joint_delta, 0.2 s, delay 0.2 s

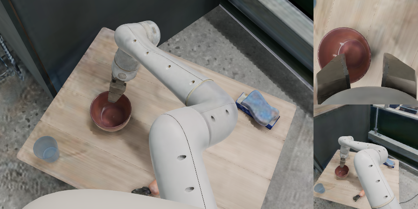R joints 25 64 27 45 -3 73 -52, 690 212 94, -17 31 -94, 99 3 -17, 60. Camera 105 -13 1272, 42 6 -90, 13 -99 0

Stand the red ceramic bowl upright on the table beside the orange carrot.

R499512501502496488497486
